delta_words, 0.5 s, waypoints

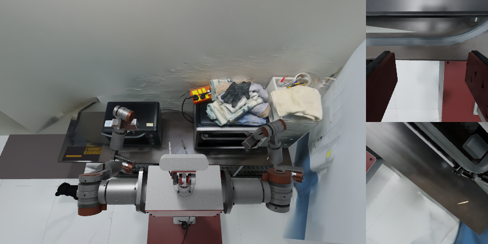R 423 1243 541, -2 97 25, 76 -15 63, 84. L -380 1274 624, 0 100 6, 100 0 0, 45. Camera 1618, -1 88 48, 100 1 0

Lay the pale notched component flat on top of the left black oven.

R right 2 down 1 near 1 tipaway 0 L right 134 down 4 near 30 tipaway 5 ccw 5 close 4
